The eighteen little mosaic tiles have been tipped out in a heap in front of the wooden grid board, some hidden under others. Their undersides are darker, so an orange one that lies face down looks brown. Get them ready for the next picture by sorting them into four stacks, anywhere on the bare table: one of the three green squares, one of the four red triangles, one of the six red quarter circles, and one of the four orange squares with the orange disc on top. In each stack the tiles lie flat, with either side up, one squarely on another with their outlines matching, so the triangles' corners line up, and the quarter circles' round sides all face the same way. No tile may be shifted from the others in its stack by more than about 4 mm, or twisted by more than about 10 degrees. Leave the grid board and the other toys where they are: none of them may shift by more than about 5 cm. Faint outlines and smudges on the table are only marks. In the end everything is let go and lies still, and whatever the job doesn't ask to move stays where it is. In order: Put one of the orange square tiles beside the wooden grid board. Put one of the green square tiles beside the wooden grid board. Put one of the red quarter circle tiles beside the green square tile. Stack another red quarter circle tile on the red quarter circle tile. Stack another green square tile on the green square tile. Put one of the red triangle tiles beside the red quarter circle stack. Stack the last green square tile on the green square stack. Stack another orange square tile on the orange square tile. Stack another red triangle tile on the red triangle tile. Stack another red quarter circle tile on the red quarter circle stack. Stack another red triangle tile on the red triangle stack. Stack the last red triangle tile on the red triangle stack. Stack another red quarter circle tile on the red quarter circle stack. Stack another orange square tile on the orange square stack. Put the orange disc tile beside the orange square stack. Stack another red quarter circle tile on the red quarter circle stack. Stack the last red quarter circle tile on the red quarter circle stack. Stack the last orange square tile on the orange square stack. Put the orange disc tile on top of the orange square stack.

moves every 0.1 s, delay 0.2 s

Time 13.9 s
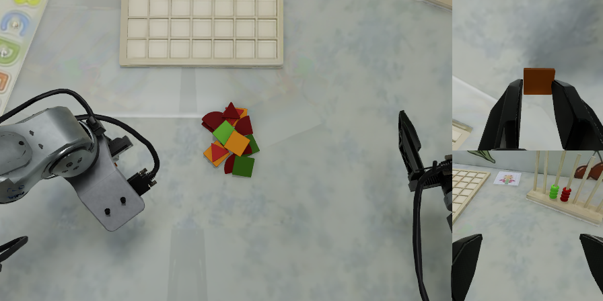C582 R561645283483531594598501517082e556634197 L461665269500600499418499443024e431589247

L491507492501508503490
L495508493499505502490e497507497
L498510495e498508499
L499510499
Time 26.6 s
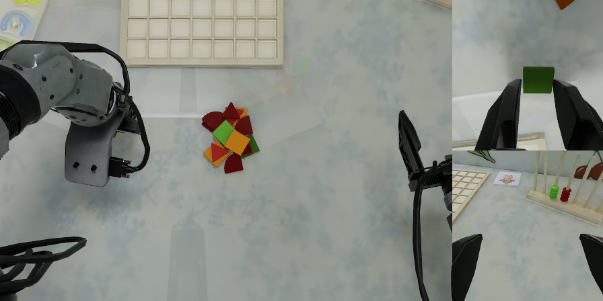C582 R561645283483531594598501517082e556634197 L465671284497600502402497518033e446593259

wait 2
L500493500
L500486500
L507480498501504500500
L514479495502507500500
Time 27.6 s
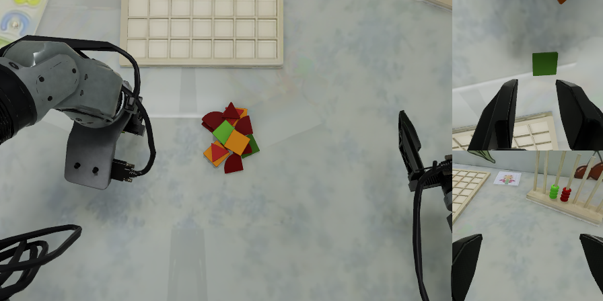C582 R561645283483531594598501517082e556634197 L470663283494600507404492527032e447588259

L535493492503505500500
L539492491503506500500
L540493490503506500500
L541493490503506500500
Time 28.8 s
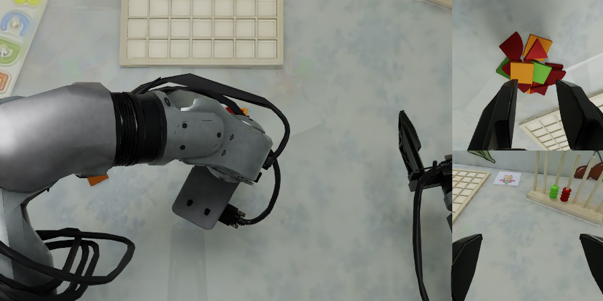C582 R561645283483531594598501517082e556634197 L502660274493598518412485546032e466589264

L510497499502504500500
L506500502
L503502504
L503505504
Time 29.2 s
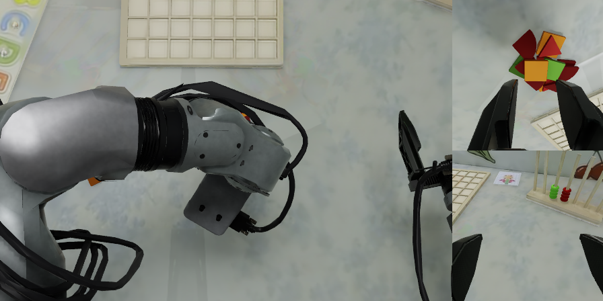C582 R561645283483531594598501517082e556634197 L505660274492598520414483549032e469589264

L502505502
L501503501
hold
hold
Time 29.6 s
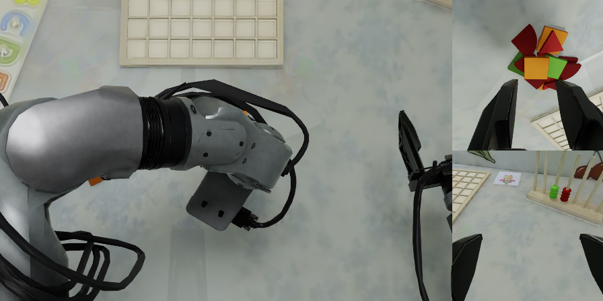C582 R561645283483531594598501517082e556634197 L505661275492598521414483549032e469590264

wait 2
L501506500
L501510502501500499500
L500512503
L499509504501500498500
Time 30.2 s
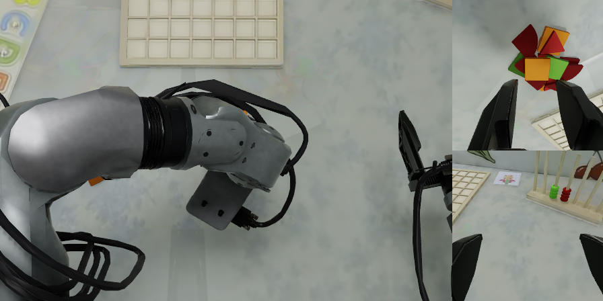C582 R561645283483531594598501517082e556634197 L505663275493598520415484549032e469591264

L500505503
L500505503
L499506503
L499507502
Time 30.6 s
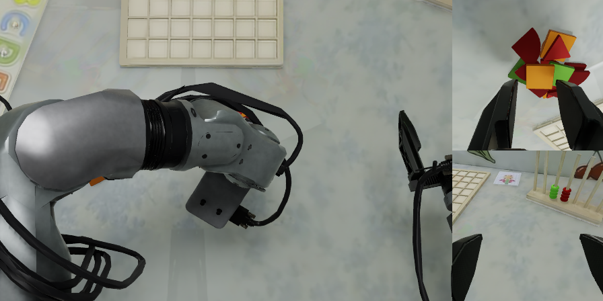C582 R561645283483531594598501517082e556634197 L505666276495598520414485549032e469593264

L500506501
L500505501
L500503501
hold
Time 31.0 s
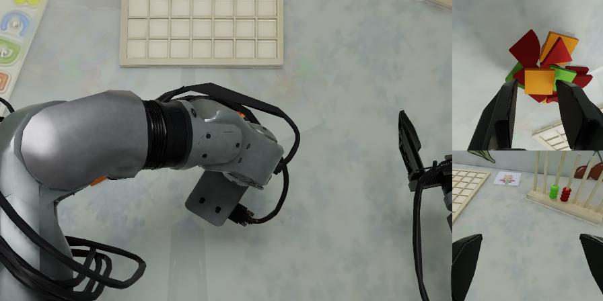C582 R561645283483531594598501517082e556634197 L505668276495598520414485549032e469594264

hold
hold
L501500500500500500483
L501500501500500500483
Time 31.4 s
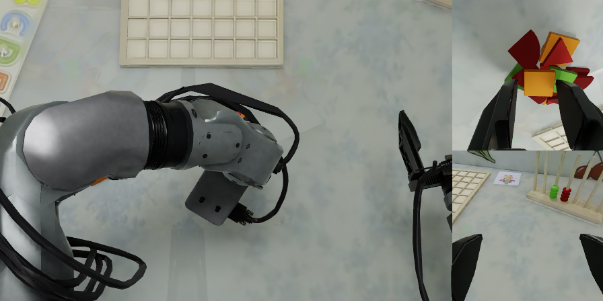C582 R561645283483531594598501517082e556634197 L505668276495598521414485549032e470595264

L500500501500500500491
L500500500500500500492
L500500500500500500492
L500500500500500500492
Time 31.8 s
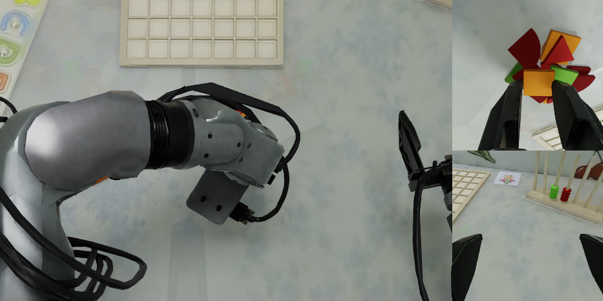C582 R561645283483531594598501517082e556634197 L505668276495598521414485549024e470594264

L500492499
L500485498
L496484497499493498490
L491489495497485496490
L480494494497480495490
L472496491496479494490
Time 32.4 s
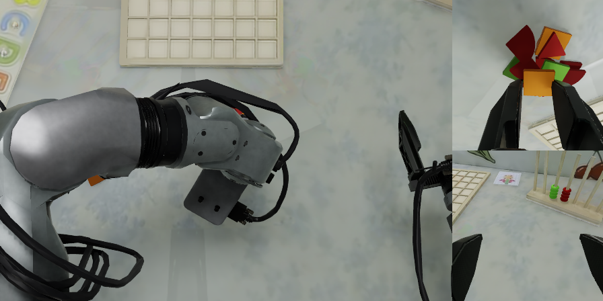C582 R561645283483531594598501517082e556634197 L502664276495598519409487540024e464592264

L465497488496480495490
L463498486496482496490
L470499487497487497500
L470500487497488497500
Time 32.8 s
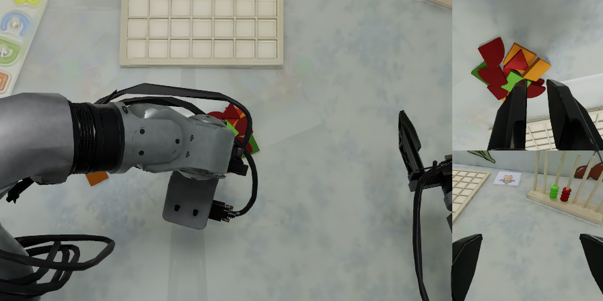C582 R561645283483531594598501517082e556634197 L491663274496599515402493519014e454591262

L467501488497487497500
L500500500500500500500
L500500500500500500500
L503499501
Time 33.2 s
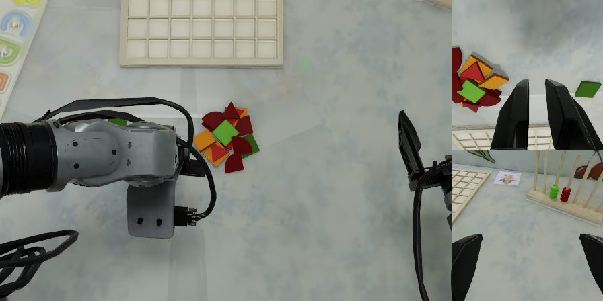C582 R561645283483531594598501517082e556634197 L483663271497599512400496508014e444590258

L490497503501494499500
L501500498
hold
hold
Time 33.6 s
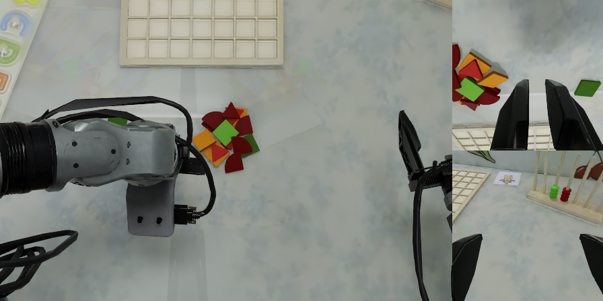C582 R561645283483531594598501517082e556634197 L482663273497599513400496505014e444590258

L501493498499501500517
L500486498499501500517
L512487495504495500510
L524493491509490501500
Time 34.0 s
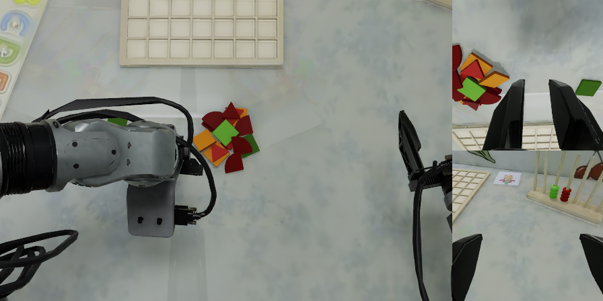C582 R561645283483531594598501517082e556634197 L482660272497599513400496505029e446590259

L536499488511487500500
L536500488511487499500
L533500492510488499500
L526499496508491499500
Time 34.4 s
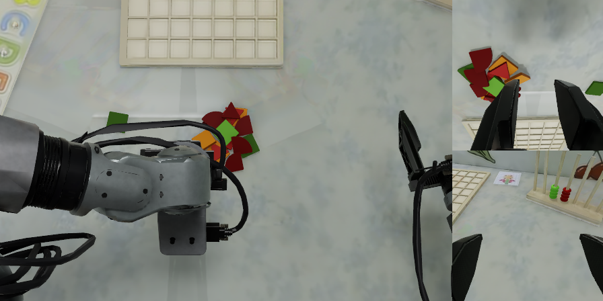C582 R561645283483531594598501517082e556634197 L494660267494597523400495495030e454593262

L520501498508491499500
L516503499508491499500
L514504499508492498500
L510503500507493499500
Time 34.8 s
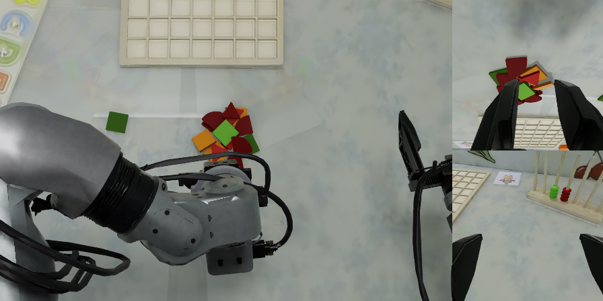C582 R561645283483531594598501517082e556634197 L501661264492595529401496488030e464598264

L508502501505494499500
L507502501504495499500
L503504503503497499500e510500499
L502506505e506499499
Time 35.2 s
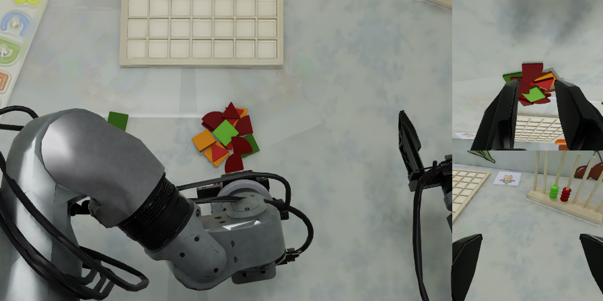C582 R561645283483531594598501517082e556634197 L504662264491593535402498481030e472600264

L499507505
L500506504
L500504502
hold
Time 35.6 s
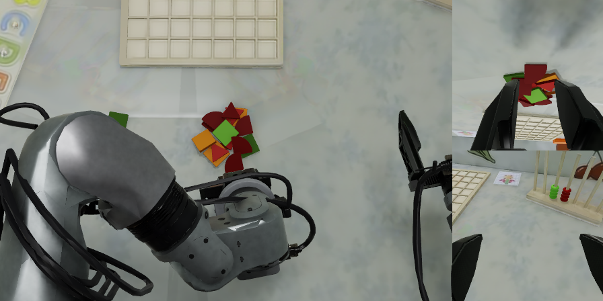C582 R561645283483531594598501517082e556634197 L504664266491593536402498480030e473601263

hold
hold
hold
hold
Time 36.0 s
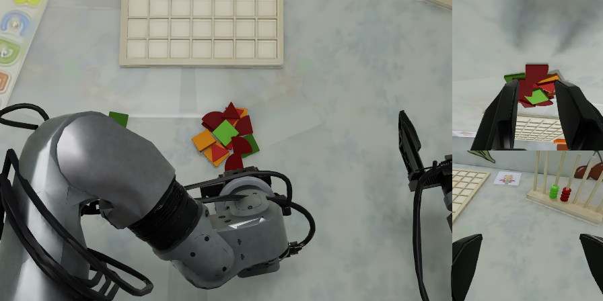C582 R561645283483531594598501517082e556634197 L504665265491593536402498480030e473602263

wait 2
L499505503
L499509505
L498510506
L498509505500499500500
L499506504
L500505504
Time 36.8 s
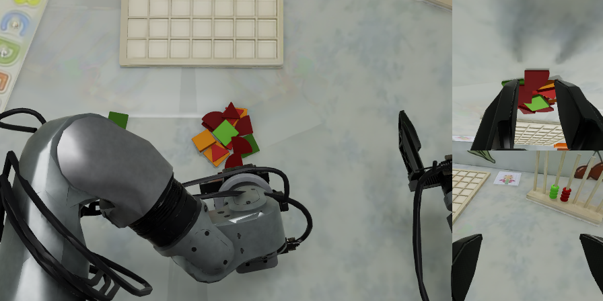C582 R561645283483531594598501517082e556634197 L504668267491593535402498479030e472603263

L499506504
L499506503
L499505503
L500504503
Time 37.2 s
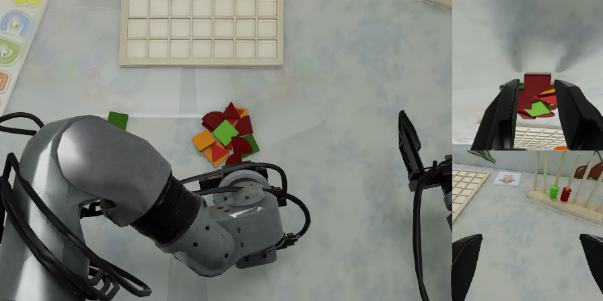C582 R561645283483531594598501517082e556634197 L504670268491593535402498479030e472604263

L500503502
hold
hold
hold
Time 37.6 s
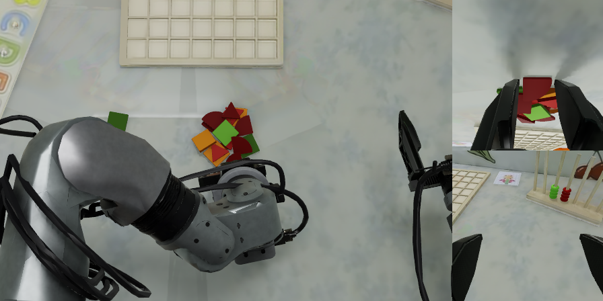C582 R561645283483531594598501517082e556634197 L503671269491593535402498479030e472605263

hold
L500500500500500500485
L500499500500500500485
L500499500500500500491
L500500501500500500493
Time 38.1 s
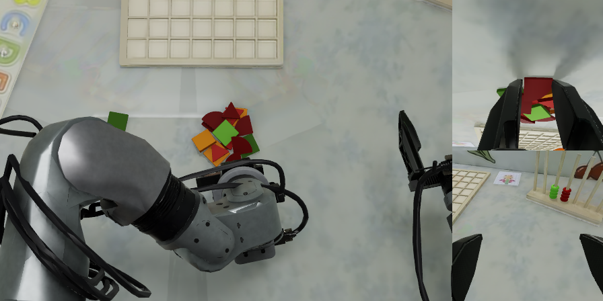C582 R561645283483531594598501517082e556634197 L503671269491593535402498479023e472605263

L500500501500500500493
L500500500500500500493
L501492499
L501485498
L494477498495506501490
L487474498491512502490
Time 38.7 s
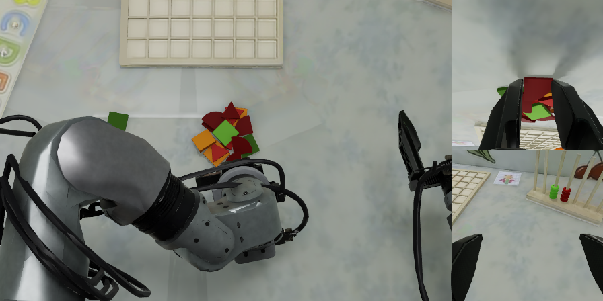C582 R561645283483531594598501517082e556634197 L504669269491593536402499479023e469602263

L475478497488516503490
L470484493487518502490
L474491493489514501490
L472497493490513501490
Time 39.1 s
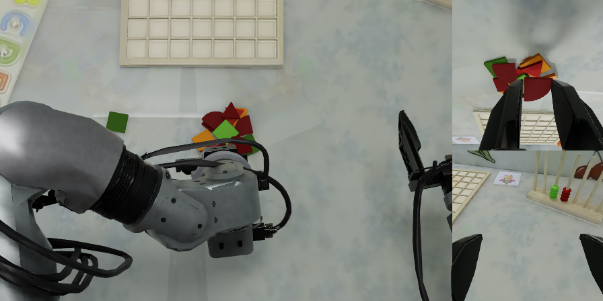C582 R561645283483531594598501517082e556634197 L494660271493596527400494493023e458593263

L468500495490514501490
L465500498491512502490
L466505497491515501490
L467509499491514501490
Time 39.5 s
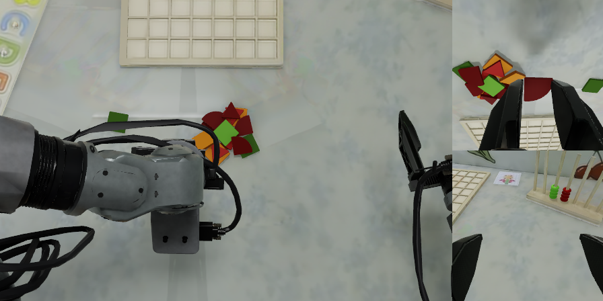C582 R561645283483531594598501517082e556634197 L484660269495598517400494506023e448588259

L469510500492512501490
L477513500492512501490
L483514500493511500490
L487514500494510500490
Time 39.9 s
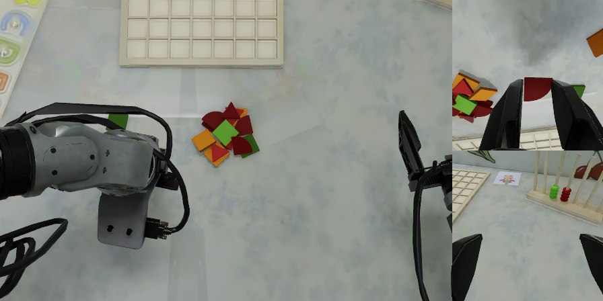C582 R561645283483531594598501517082e556634197 L475663269497600509402495521023e442586256

L489513499494508500490
L493508500496505500490
L496507501
L498508500
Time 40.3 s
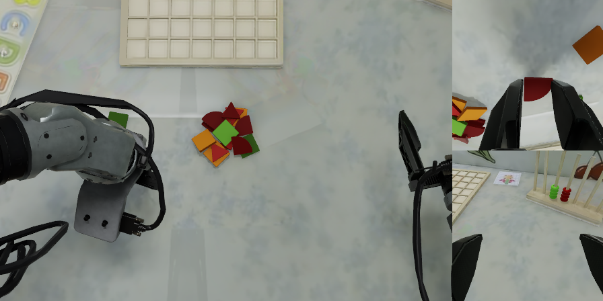C582 R561645283483531594598501517082e556634197 L471667269498600502405498531023e442587256

L499510500
L499510502
L499509503
L499507502
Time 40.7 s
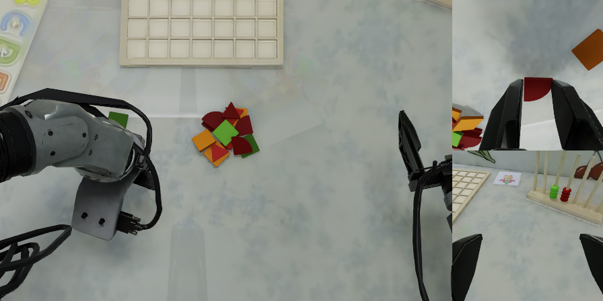C582 R561645283483531594598501517082e556634197 L471670269498600501405498532023e443589257

L499504501
L499502501
hold
hold
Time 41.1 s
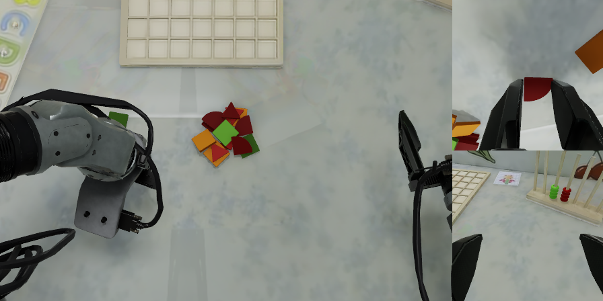C582 R561645283483531594598501517082e556634197 L471671269498600502405498532023e443590257

hold
hold
L500500500500500500514
L500500500500500500509
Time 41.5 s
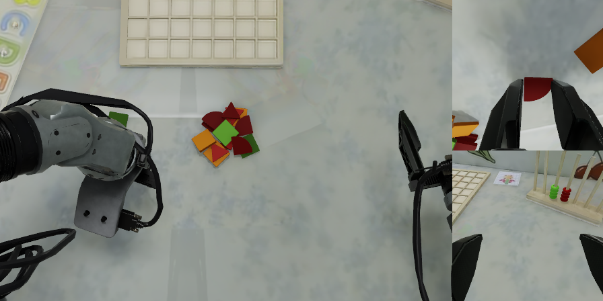C582 R561645283483531594598501517082e556634197 L471671269498600502405497531023e443590257

L500500500500500500505
hold
hold
hold
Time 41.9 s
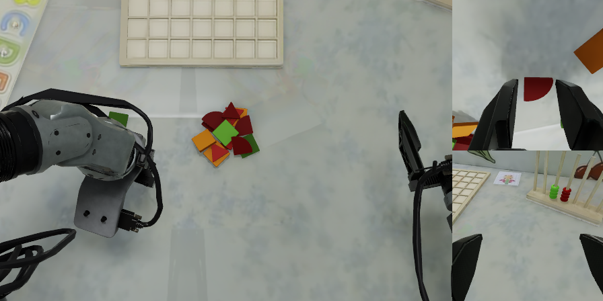C582 R561645283483531594598501517082e556634197 L470671270498600502405497531032e443589257

L500493500
L500486500
L503483500503508501500
L507485498504515501500
L514487499506522502500
L519488501507523503500
